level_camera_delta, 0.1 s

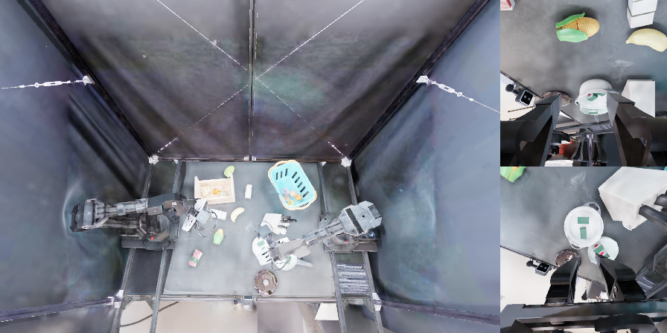R 110 1105 111, -6 99 12, 87 -1 49, 30. L -180 1061 231, 52 82 -25, 43 0 90, 45. Camera 1258, 1 90 44, 100 -1 0

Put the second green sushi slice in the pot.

done
